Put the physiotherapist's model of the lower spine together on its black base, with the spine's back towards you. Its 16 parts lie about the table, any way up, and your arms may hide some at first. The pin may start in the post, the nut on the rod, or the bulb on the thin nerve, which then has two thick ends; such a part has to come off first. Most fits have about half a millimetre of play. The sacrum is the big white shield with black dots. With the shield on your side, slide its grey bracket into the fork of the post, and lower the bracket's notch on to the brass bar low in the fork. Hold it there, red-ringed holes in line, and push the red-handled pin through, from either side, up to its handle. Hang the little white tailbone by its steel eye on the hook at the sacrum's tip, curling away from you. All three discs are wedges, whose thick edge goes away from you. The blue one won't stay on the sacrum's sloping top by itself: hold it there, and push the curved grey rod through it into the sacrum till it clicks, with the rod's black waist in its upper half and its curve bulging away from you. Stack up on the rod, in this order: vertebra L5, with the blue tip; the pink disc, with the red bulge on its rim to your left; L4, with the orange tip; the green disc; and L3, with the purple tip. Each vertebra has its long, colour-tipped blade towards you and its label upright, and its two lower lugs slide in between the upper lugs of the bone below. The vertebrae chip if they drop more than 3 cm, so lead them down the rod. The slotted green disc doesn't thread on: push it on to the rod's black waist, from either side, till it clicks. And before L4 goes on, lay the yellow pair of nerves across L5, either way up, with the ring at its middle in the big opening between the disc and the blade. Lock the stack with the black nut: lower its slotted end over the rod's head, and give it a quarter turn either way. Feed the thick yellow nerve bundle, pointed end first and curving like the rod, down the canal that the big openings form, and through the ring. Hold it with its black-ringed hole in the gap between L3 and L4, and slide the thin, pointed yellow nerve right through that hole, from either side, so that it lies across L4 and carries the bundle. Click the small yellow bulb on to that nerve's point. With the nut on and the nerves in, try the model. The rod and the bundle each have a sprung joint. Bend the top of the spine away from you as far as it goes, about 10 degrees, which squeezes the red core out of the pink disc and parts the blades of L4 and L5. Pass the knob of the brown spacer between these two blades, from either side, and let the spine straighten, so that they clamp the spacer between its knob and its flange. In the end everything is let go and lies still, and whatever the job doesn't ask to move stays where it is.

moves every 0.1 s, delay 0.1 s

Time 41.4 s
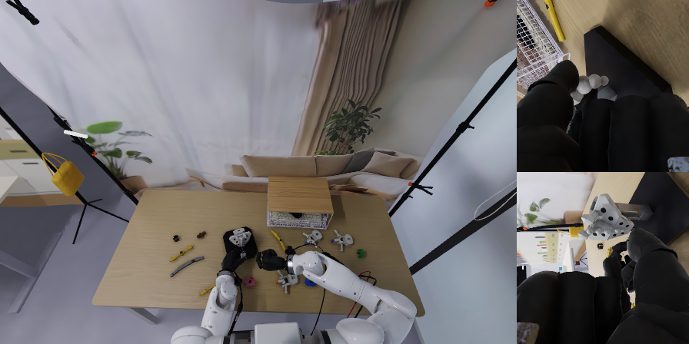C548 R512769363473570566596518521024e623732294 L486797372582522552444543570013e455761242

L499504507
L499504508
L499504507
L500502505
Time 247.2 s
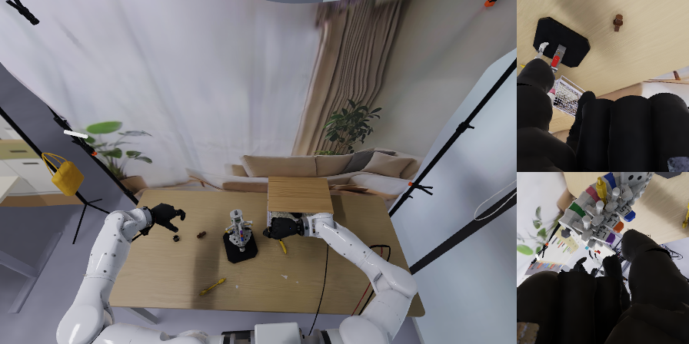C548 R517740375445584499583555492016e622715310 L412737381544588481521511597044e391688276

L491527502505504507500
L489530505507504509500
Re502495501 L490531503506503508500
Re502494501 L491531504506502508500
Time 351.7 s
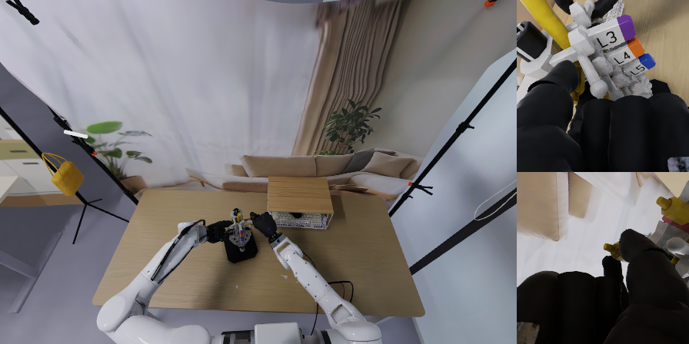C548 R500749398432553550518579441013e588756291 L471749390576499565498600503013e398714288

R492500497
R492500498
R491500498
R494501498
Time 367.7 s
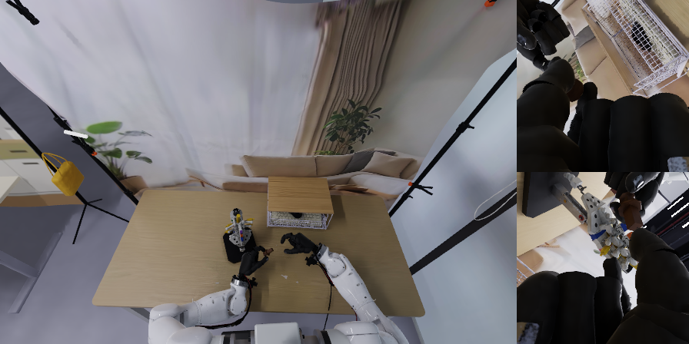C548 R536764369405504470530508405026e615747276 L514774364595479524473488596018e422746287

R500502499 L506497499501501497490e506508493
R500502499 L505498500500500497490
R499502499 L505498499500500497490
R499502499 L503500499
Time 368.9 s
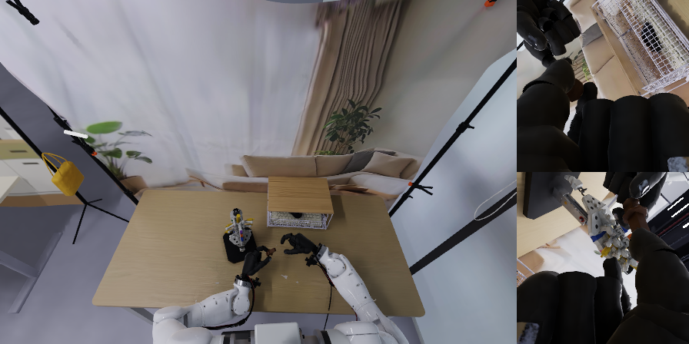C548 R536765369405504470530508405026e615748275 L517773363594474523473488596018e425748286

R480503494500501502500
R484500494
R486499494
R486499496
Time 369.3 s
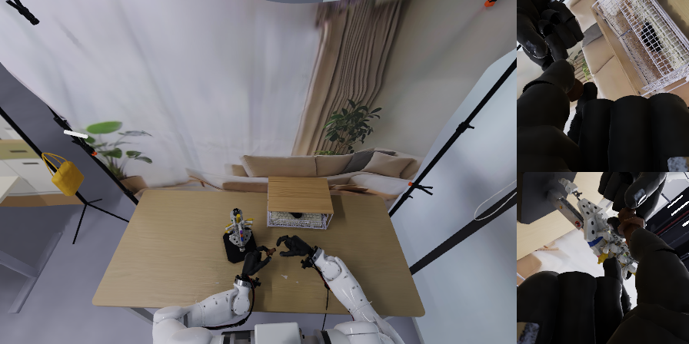C548 R530766367404503471529508405026e613750274 L517773363594474523473488596018e425748286

R485499495
R491499497
R492498498
R492498498
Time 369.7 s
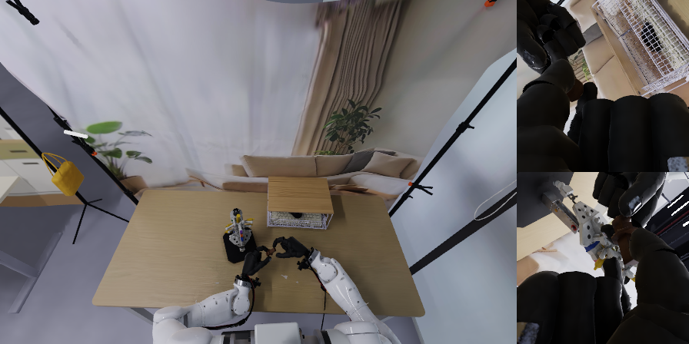C548 R526767366404503471529508405026e611751273 L517773363594474523473488596018e425748286

R491498497
R494498498
R496496499500500501492
R498494500501500501492
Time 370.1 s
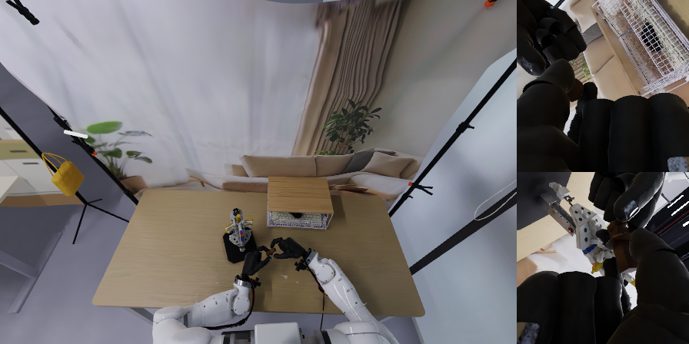C548 R523767365404503471529507405026e610752273 L517773363594474523473488596018e425748286

R498493500501500501488
R497493500500500501492
R498495500500500501491
R499496499501500501494
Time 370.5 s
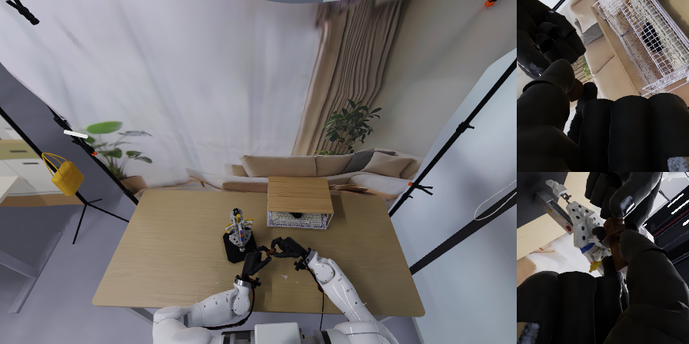C548 R523765365404502471529507405012e610752273 L517772363594474523474488596018e425748286

R499497499
R499497499
R499497499
R499496499
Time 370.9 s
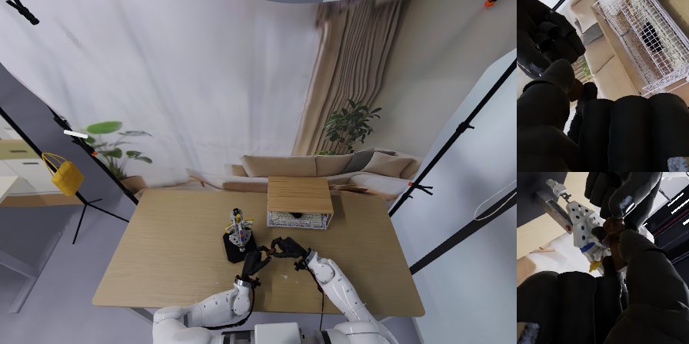C548 R523765365404502471529508404012e610752273 L517773363594474523473488596018e425748286

R499496499
R499497500
R499497500
R499497500
R499497499
R499497499
R499497500
R499497500
R499497499
R500497499
R500497500
R499497500
R499497499 L500500500500500500514
R499497499
R499497500 L500500500500500500495
L500499500501500500490
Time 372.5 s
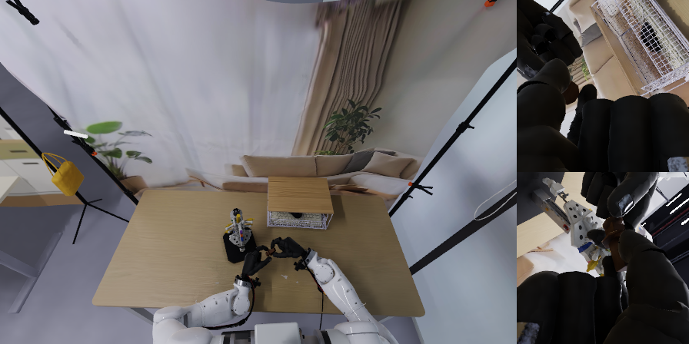C548 R522765364404502471529509405012e610752273 L517773363594474523473488596023e425748286

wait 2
L501498500
L501498500
L500500500500501500508
L500502499500501500508
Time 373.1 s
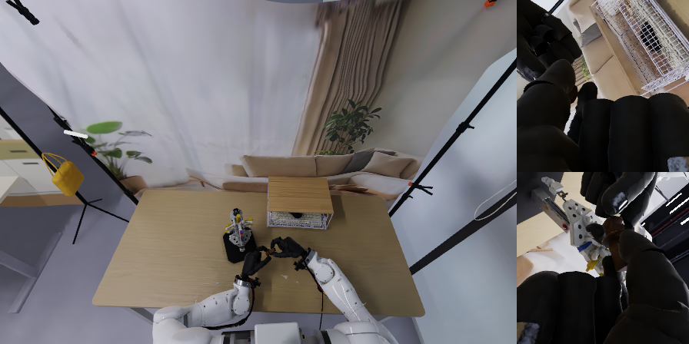C548 R522764364404502471529509405012e610752273 L517773363594474523474488596019e425748286

L500504499500500500511
L501505499500500500509
L493505497500500499505
L484506495
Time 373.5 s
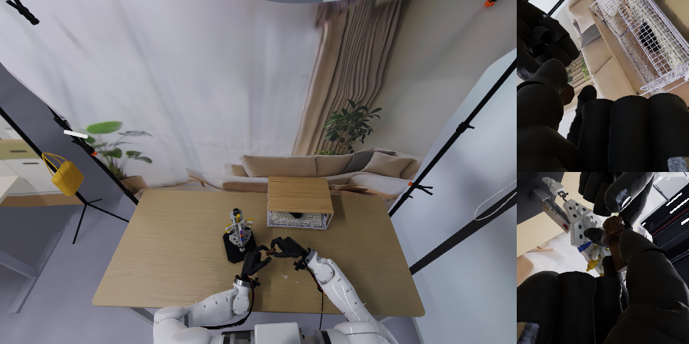C548 R522764364404502471529509405012e610752273 L516774363594474522474488596029e425748286

L480508495e490500487
L483507495e492501487
L486505497
L490504498
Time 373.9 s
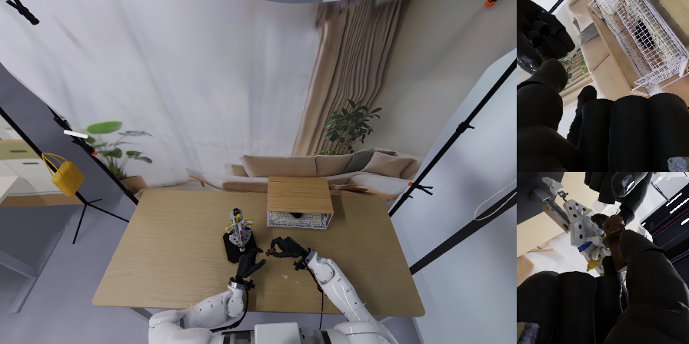C548 R522764365404502471529509405012e610752273 L509777362594474523473488596029e422748283

L492503498
L492502497
L492502497
L493502497
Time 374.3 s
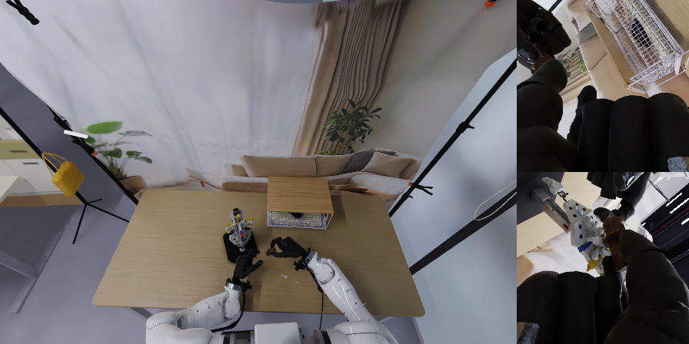C548 R522764365404502471529509405012e610752273 L505778361594474523473488596029e421747281

L494502497
L496502498e499502492
L498501499e500503492
hold
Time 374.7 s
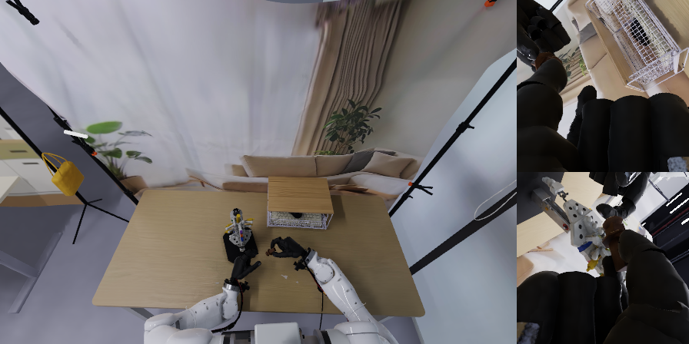C548 R522764365404502471529509405012e610752273 L504778360594474523473488596029e420747280

hold
L502500498
L502500498
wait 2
R505491498496497501491 L493487497499503504513
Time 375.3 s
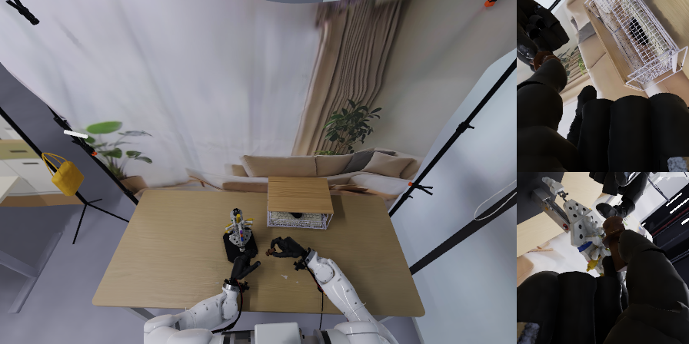C548 R522764365404502471529509405012e611751274 L503778360594474523473488596029e417745279

R510481496492493502491 L485473495499506509513
R514471494490490503491 L475458495500507513506
R516467492488489503491 L474449494499509515500
R517469490487490502491 L473446497499509515500
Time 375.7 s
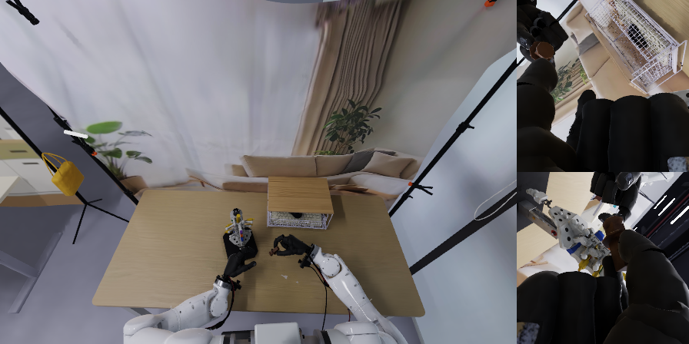C548 R527755362409491460541494409012e617746276 L495766357599493513486489598040e404731276

R516471487486491501491 L475446500501509515500
R512479484486494499491 L479453504501509514500
R509485483487496498491 L482459509501508513500
R506490484489497498491 L486467509502506510500
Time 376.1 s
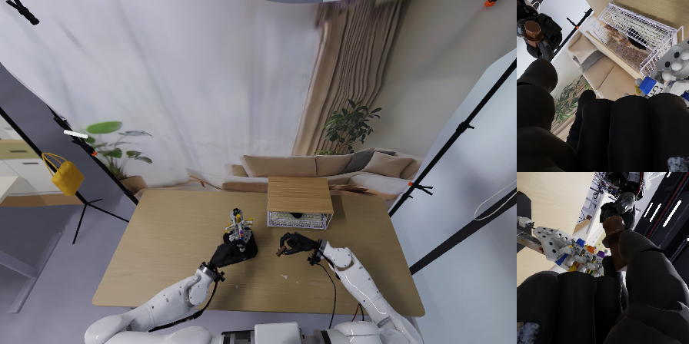C548 R533745357413482454549475417012e624738276 L486749358599514500501490599040e392711271

R505493485489498498491 L488469515502506510500
R505494484488499497491 L489471520501507512500
R504495486489499497491 L489471522503505510500
R502496488489499496491 L489475526503505510500
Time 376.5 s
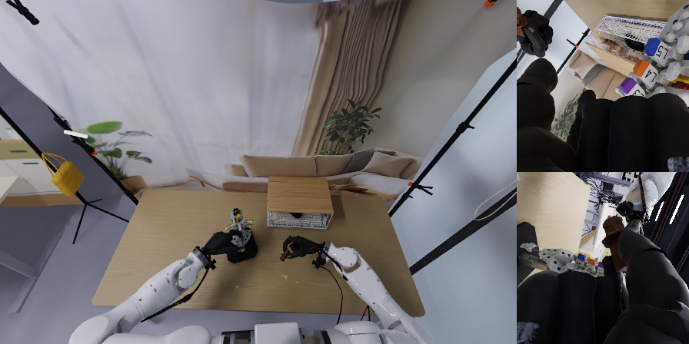C548 R536743351413478457549459423012e630732274 L482738364596528491512491599040e391704271

R501497488488500496491 L490477529502506511500
R500497489489500496491 L491476530503506510500
R499498491489501496491 L492478532504506510500
R499498493489502496491 L492481535503506510500
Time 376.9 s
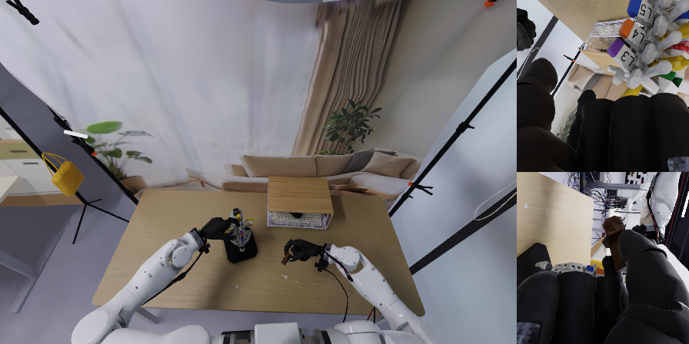C548 R536742348411476462545443431012e633727272 L479732374588543482523493597040e392704277

R499499494490502496491 L492481534503505510500
R497500495489502495491 L492485536504505510500
R496501496488503495491 L493489538505506511500
R496500496490503496491 L494492533504505510500
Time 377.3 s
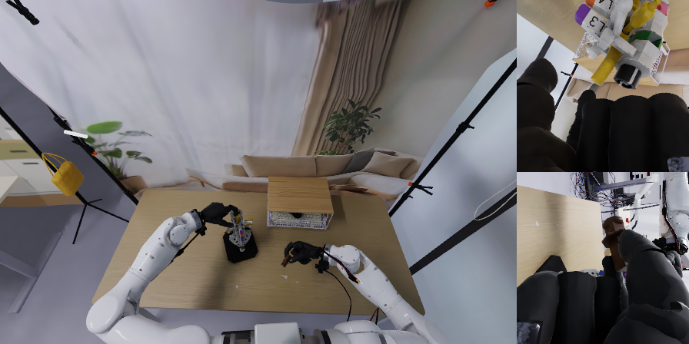C548 R536742346408476470538429441012e635724272 L475728387578558476534494594040e397706289

R495501498490503496491 L493500531505504510500
R494502499487504495491 L491510532506505512500
R494501499491503496491 L494510524504504508500
R492502500490504496491 L495508520503503506500
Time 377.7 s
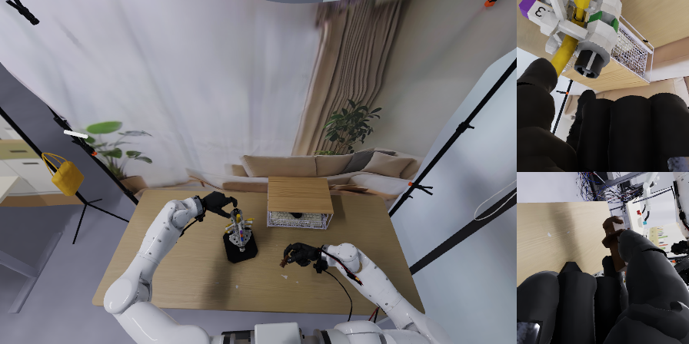C548 R534743346405479478529418451012e635724274 L473730398567570474541494591040e403706300

R490505502486506495491 L494512519504503508500
R487505504486507495491 L496507512503501505500
R486506505486508495491 L499500504
R484506509485508495491e489512520 L499498501
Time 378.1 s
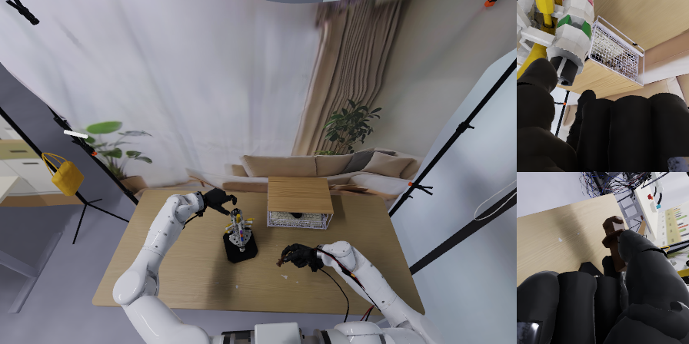C548 R531747348401485494516407468012e631728278 L471734403561575475544494590040e406706305

R482507512486508495491e489507526 L499499501
R482510520487509494491
R479510524487510495491
R480510528488510495491e485499539
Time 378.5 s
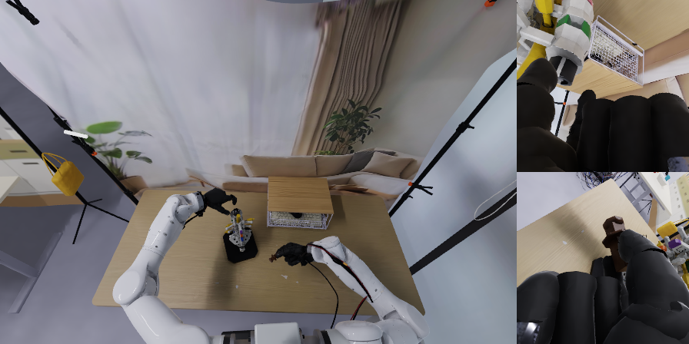C548 R523750355401493511506401487012e626732288 L471734403561575475544494590040e406706305

R480509530490510495491
R484507524493507496491
R483506523493506498491e487492529
R483508528492509497491e486487533
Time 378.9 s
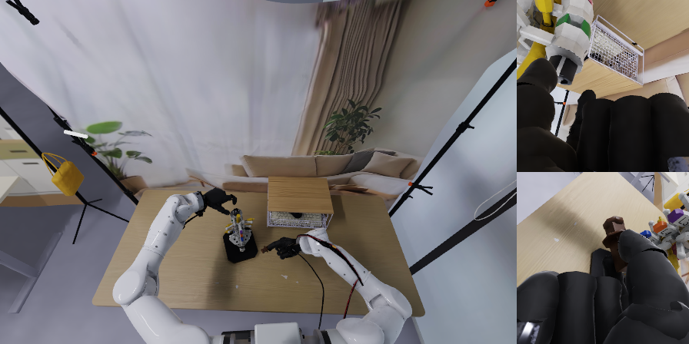C548 R516753365403500523500400501012e618732301 L471734403561575475544494590040e406706305

R484509528492508496491
R482508527492508496491
R482509530492509496491
R482508527493508497491e478488528
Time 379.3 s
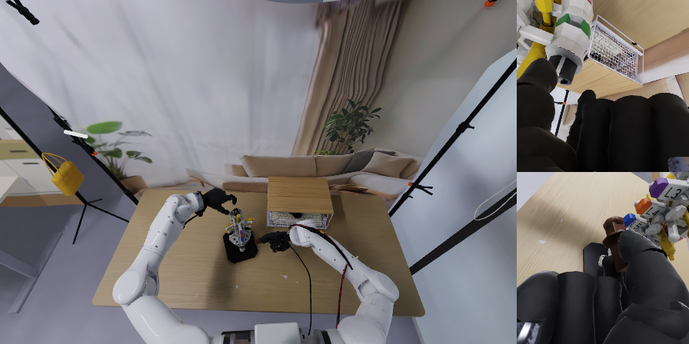C548 R508757376407509535495401513012e611729312 L471734403561575476544494590040e406706305

R490505517496504498491e490486518
R492505513497503498491
R489505513496504498491
R487505511496504498491
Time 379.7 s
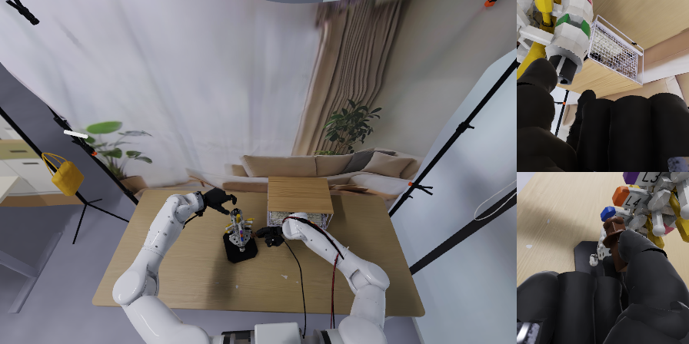C548 R504758383410514541494402520012e604726319 L471734403561575476544494590040e406706305

R490503510497503499491
R493503507497502499491e493492509
R494503503e496491507
R493502501
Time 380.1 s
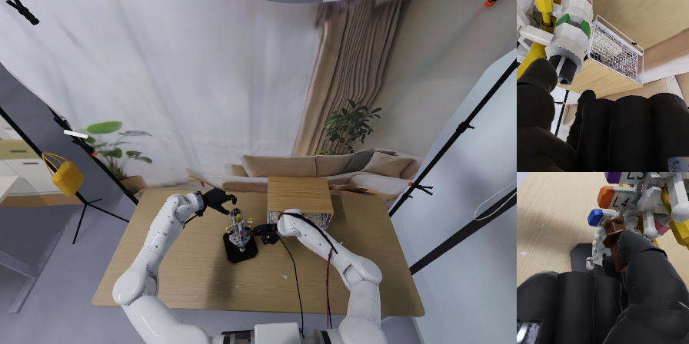C548 R501759386411517543493403524012e600724322 L471734403561575476544494590040e406706305

R491501498
R491501498
R492502498
R495502499
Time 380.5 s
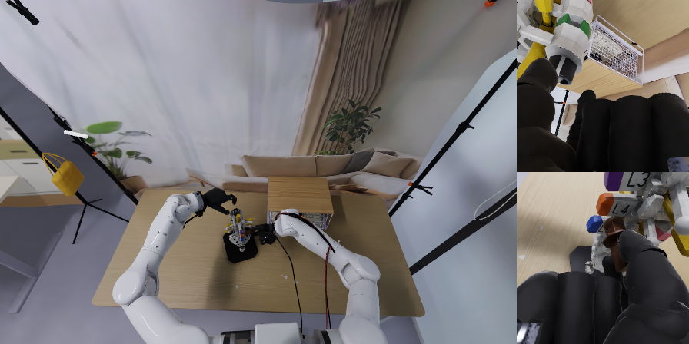C548 R497759385411517543493403524012e598724323 L471734403561575476544494590040e406706305

R498501499
R500501500
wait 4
L507508497500501500500
L514517494
